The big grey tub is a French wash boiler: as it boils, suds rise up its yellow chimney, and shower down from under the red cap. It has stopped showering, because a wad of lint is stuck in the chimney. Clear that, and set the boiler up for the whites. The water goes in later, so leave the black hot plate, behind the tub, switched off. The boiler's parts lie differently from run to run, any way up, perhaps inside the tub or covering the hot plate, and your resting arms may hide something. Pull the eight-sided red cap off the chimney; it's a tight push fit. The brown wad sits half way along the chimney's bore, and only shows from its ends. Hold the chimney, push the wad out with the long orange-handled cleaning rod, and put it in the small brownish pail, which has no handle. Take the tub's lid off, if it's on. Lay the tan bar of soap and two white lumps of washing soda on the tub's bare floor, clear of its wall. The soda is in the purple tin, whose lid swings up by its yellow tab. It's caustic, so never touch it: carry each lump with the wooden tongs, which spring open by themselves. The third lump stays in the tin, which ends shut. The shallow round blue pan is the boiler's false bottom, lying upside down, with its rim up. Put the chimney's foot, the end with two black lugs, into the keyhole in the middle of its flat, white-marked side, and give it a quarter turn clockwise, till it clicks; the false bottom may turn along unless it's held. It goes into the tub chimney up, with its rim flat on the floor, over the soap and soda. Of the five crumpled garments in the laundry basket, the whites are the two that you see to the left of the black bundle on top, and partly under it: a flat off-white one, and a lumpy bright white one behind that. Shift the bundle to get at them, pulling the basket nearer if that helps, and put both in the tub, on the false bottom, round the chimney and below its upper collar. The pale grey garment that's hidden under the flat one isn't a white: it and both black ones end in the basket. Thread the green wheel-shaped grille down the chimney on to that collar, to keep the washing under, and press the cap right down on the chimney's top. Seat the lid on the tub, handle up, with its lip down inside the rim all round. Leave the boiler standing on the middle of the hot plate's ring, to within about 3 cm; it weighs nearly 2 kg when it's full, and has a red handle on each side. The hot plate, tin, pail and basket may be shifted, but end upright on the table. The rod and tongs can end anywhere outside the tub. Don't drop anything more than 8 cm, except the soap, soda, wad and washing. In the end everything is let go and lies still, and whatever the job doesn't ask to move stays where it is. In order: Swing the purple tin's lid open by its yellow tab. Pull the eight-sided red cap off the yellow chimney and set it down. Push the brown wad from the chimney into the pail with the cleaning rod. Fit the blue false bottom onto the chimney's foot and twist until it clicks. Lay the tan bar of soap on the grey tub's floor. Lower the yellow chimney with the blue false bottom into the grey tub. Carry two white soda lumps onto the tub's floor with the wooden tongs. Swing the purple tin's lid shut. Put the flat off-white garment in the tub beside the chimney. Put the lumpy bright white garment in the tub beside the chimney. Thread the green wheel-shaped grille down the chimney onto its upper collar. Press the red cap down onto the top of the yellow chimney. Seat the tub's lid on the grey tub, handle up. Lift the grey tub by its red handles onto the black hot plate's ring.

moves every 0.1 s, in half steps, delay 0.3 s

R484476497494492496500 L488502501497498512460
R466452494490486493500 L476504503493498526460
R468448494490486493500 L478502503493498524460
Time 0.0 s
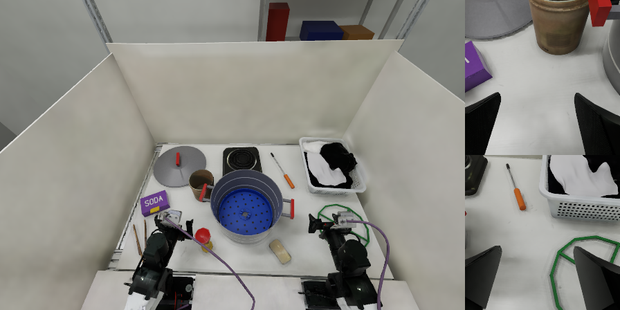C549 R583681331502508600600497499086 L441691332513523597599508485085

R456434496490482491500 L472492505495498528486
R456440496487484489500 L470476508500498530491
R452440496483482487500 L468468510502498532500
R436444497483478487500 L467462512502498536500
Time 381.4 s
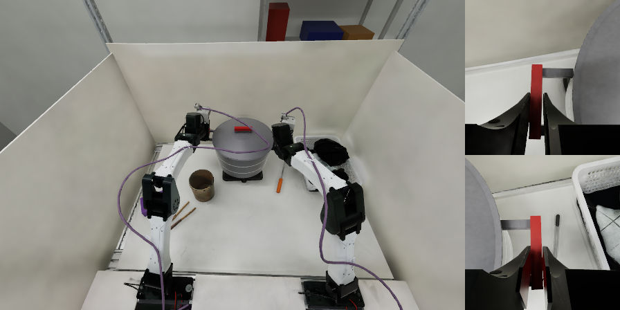C549 R553665413524546586597498474013 L461665434518545588598501479012

R486520501498486502490 L495530488494502498490
R486522499496486502490 L497528488492502500490
R488520499496486504490 L497528488490502501490
R486520499494488504490 L497528488488502501490
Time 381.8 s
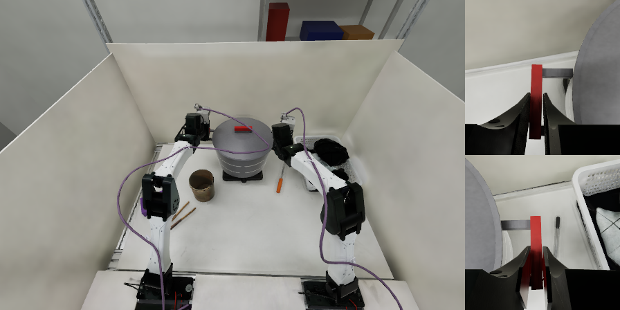C549 R553665413524544586597498474012 L461665434518543588598501479012

R486520499492488504490 L497528488488500501490
R488520499492490502490 L495528488488500501490
R488520497492492502490 L495526488490500503490
R488520497492494500490 L495526490490500503490
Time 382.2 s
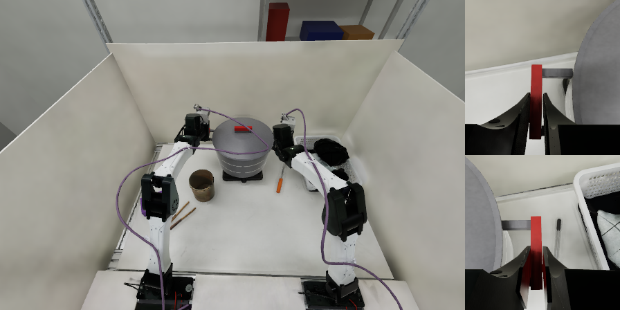C549 R553665414522543588597499476012 L461665434519542589598501479012

R490520495492496500490 L497526490490500503490
R492520494492496500490 L497526490490500503490
R494520494494498500490 L495524490490500503490
R494518496494498500490 L498524492490500503490
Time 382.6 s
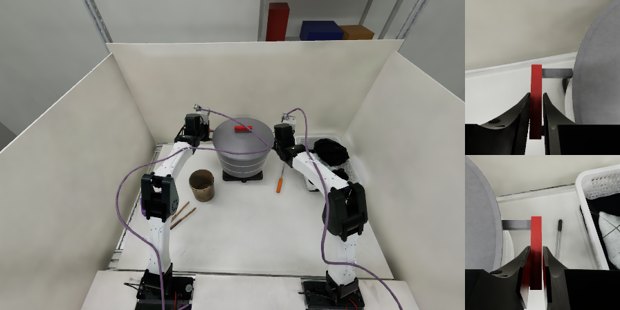C549 R553665414520543588598500478012 L461665434519542589598500479012

R494520494494498500490 L498524492490500503490
R496520496494498500490 L498524492490500503490
R496520496494498500490 L498522492490500503490
R496520496494498500490 L498522492490500503490
R496520494494498500490 L498522492492500502490
R496518494494498500490 L498522492492500502490
R496520494494498500490 L498522492492500502490
R496518494494500500490 L498520492492500502490
R496518494494500500490 L498520492492500502490
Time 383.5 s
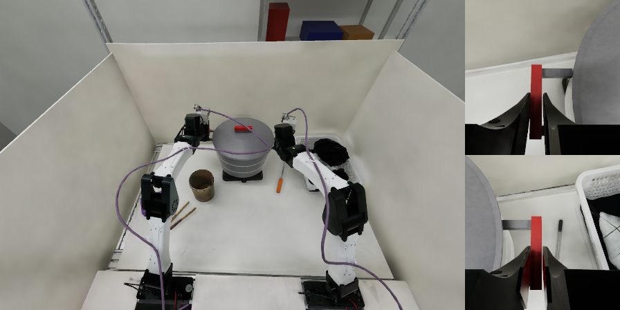C549 R553665414519543588598500479012 L461665434519542589598500479012

R496518494494500500490 L498520494492500502490
R496518494494500498490 L498518494494500502490
R496518494494500498490 L498516496494500502490
R496518494494500498490 L498516496494500502490
R498518494494500498490 L498516496
R498518494494500500490 L498516496
R498518494494500500490 L498514496
R498518494494500500490 L498514496
R498516494494500500490 L500514496
R498516496 L500514496
R498516496 L500514496
R498516496 L500514496
R498516496 L500514496
R498516496 L500514496
R498512496 L500510496
R498508496 L498506496
R498508496494500498521 L500506496496500500521
R498508496494500498521 L498506498496500500521
R498506494496498496519 L500506500498500500519
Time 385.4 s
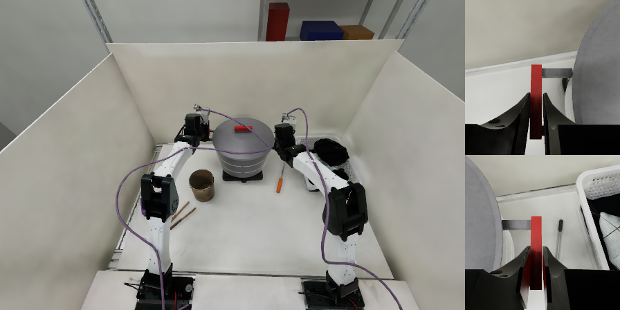C549 R553665414519544588598500479012 L461665434519543588598500479012

R508500494495498490500 L512506499
R510500492495498486500 L514506501
R510500492495498486500 L514506501
R510500492495498484500 L514506501
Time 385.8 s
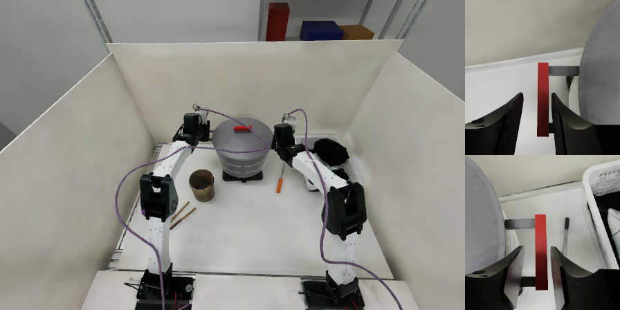C549 R552666415517545588597506478031 L459665433517545588598502480031

R510500492495498486500 L510506501
R510500492495498486500 L508506504
R510484492495498490500 L506490502
R510466492496500492500 L506474502
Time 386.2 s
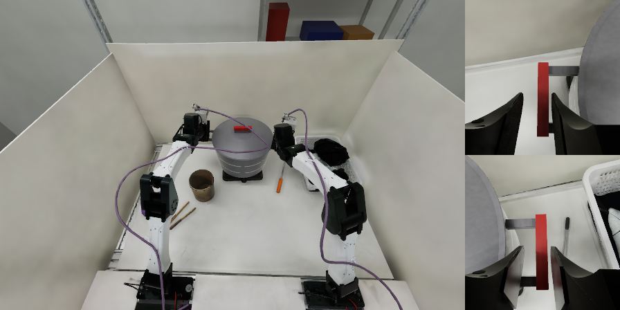C549 R552666415517545588597506478031 L459665433517545588598502480031

R510450492498502494500 L506458500
R510436495 L506444502
R512426503506504502500 L506434508506502496500
R516414509512506503500 L509422514512500495500
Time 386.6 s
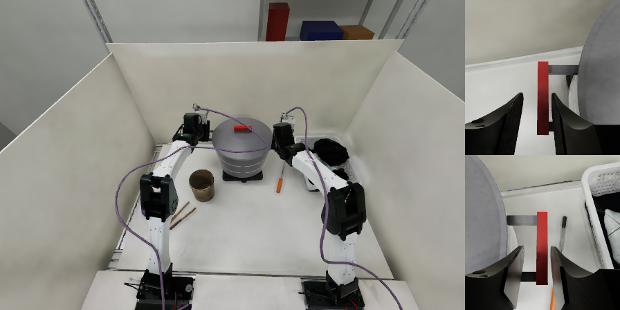C549 R551665413517547586598500481031 L459665432517547587598501480031

R518408509514508505500 L509410518518500495500
R518406507514508505500 L509396520522500495500
R525416483514508505500 L505392514526500495500
R534426458514508505500 L502396506526500495500
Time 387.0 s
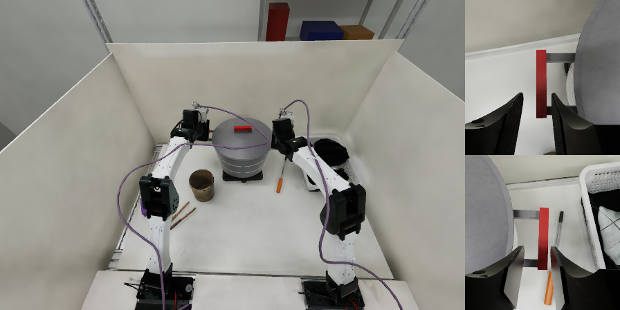C549 R550659411517551584598497483031 L459663429517555582598501479031

R536438452514508505500 L502412504524500495500
R541416438520508507500 L495406486528500495500
R541392436529508511500 L488394471532500492500
R541396438529508511500 L486384467536500492500
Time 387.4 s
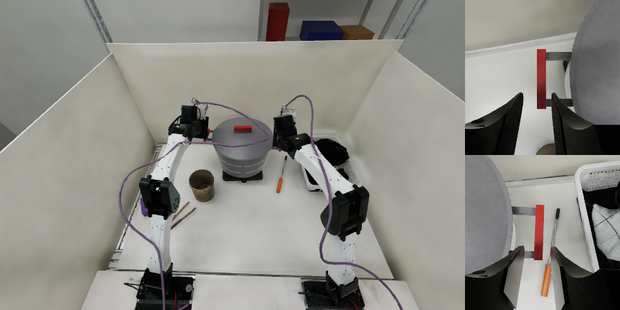C549 R552657407517554582598494483031 L458659427517557580598501479031

R541396438531510510500 L484354471546500492500
R530412468531510510500 L494352500552500491500
R532424460527510511500 L486368493548498492500
R532430468527510511500 L484382499546498492500
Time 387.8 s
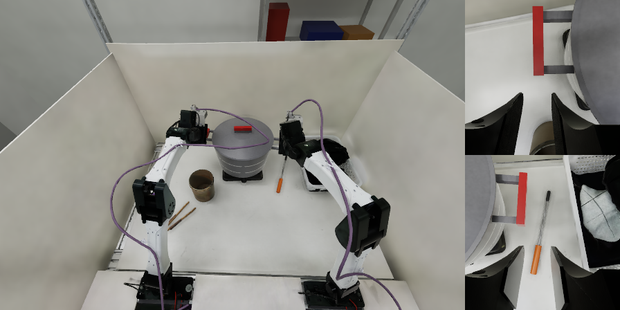C549 R556653394517555581598493484031 L457662416517564575598500479031

R534432466524510509500 L479396487540498492500
R531424474527510511500 L479390489542498492500
R527424481529510511500 L482384493544498494500
R525436485524510509500 L486384501544500494500
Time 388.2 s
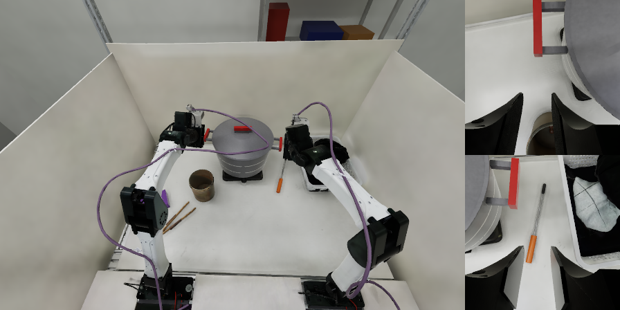C549 R558650386517555582599493484031 L455657409517562577598499478031

R523446489522510509500 L489390511544500494500
R520446499522510509500 L491398516542500494500
R520448503522512509500 L489406519540498494500
R518446507522512509500 L491406520538498494500
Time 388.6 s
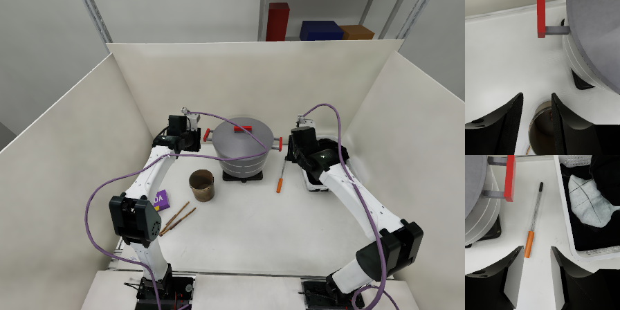C549 R560647381516554583599495484031 L453654401518561577598499479031

R518446507522512509500 L491404520540498494500
R518446507522512509500 L491402518540498494500
R518446509522512509500 L491404516540498494500
R518448509522510509500 L493404524540498494500
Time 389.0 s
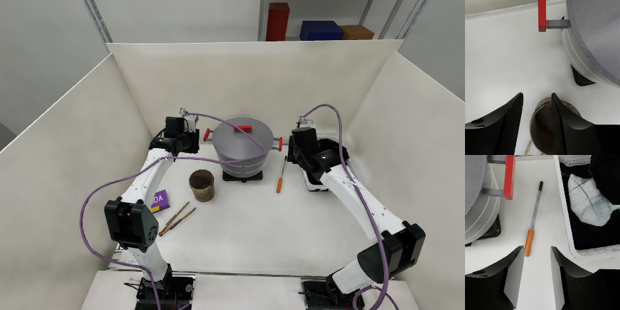C549 R560647380516554583599494484031 L452653399518560578598499478031

R515456511520510507500 L496406530540498494500
R511472513514506505500 L496410534538498494500
R503490512508504504500 L496412534538498494500
R501502510 L496412534538498494500
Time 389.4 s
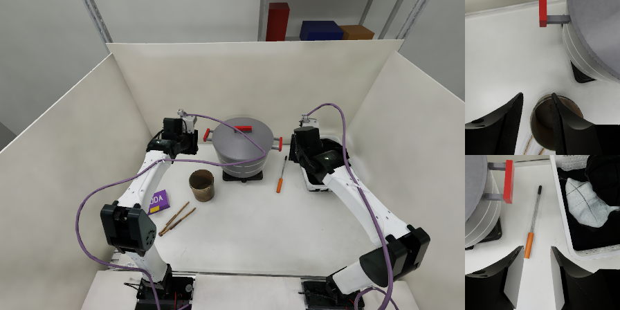C549 R561643380517550585598497482031 L451652396518560578598499479031

R502508506 L496412534538498496500
R502508504 L498416534538500496500
R500510502 L500426532534500496500
R498510502 L502442530528500497500
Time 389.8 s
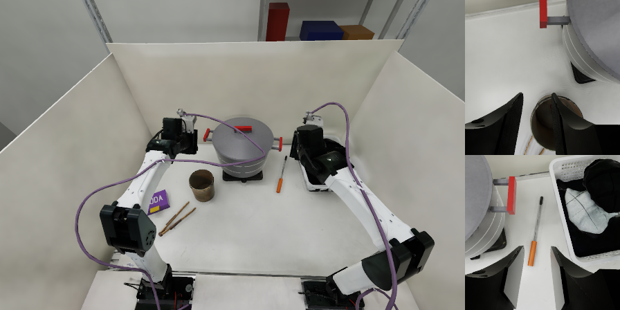C549 R561639381518545588598500480031 L451651397518559579598499479031

R496510500 L501464528520500497500
R496510500 L503480522512500499500
R498510500 L503488516508500500500
R498508502 L503496510
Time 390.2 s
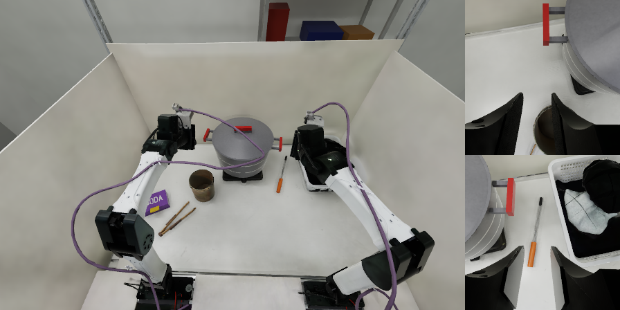C549 R562639381518545588598501479031 L450643398518550585598500479031

R498508502 L502500508
R498506500 L500504504
R498504500 L500506502
L500508502
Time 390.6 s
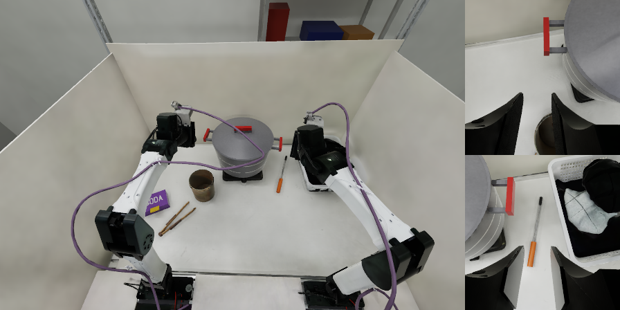C549 R562640381518545587598500479031 L450640400519545587598500479031

L500508502
L500508502
L500508502
L500506502
L500504502
hold
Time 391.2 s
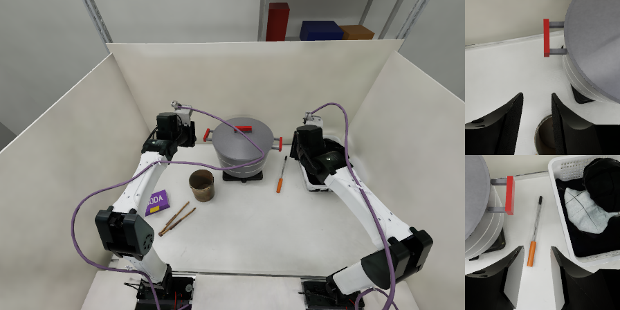C549 R562640381518545587598500479031 L450640401519545587598501479031

hold
L500496498
L500496498
L500496498
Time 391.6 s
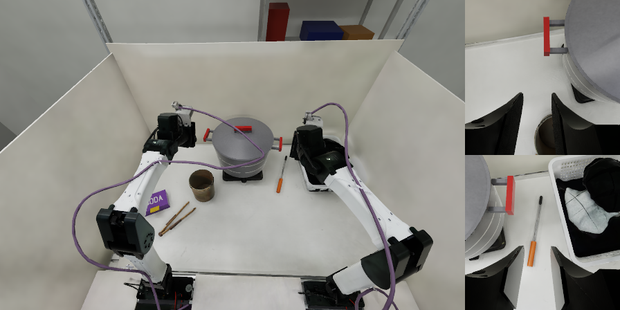C549 R561640381518545587598500480031 L451642401519546587598500479031

L500496498
L500496498
hold
hold
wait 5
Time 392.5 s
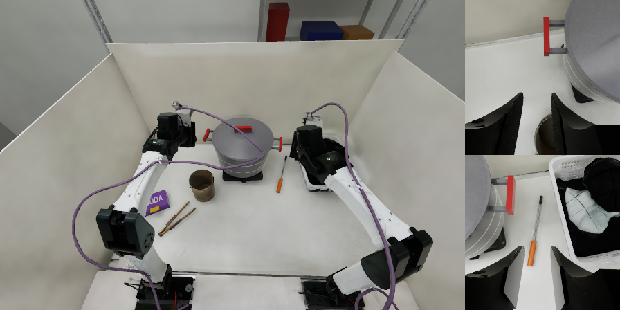C549 R561641381518546587598500480031 L451641401519546587598500479031

hold
hold
hold
hold
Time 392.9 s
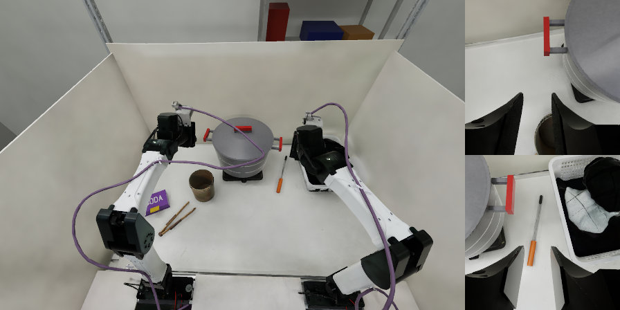C549 R561641381518546587598500480031 L451641401519546587598500479031

hold
hold
hold
hold
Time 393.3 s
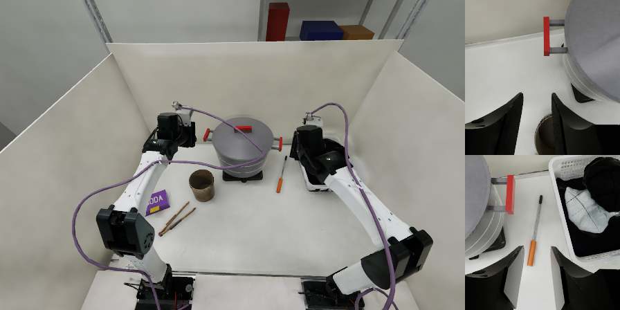C549 R561641381518546587598500480031 L451641401519546587598500479031

done
